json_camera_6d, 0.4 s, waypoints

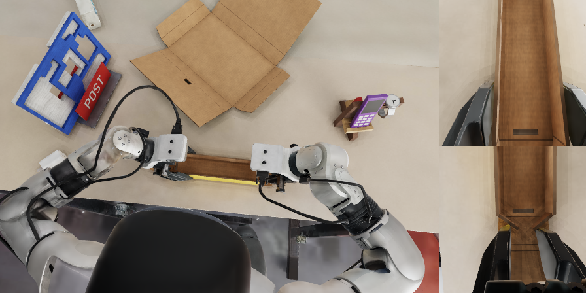R 104 58 670, -39 23 89, 12 -95 30, 22. L -65 42 686, 72 29 64, -12 95 -29, 49. Camera 684, 0 -29 -96
{"right": {"position": [0.104, 0.058, 0.670], "rotation": [-0.914, -0.221, -0.341, 0.118, -0.948, 0.297], "gripper": 0.022}, "left": {"position": [-0.065, 0.042, 0.686], "rotation": [0.688, -0.135, -0.714, -0.118, 0.949, -0.293], "gripper": 0.049}}

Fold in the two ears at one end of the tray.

{"right": {"position": [0.085, 0.053, 0.662], "rotation": [-0.916, -0.207, -0.344, 0.104, -0.950, 0.295], "gripper": 0.010}, "left": {"position": [-0.068, 0.044, 0.692], "rotation": [0.707, -0.145, -0.692, -0.097, 0.950, -0.297], "gripper": 0.037}}
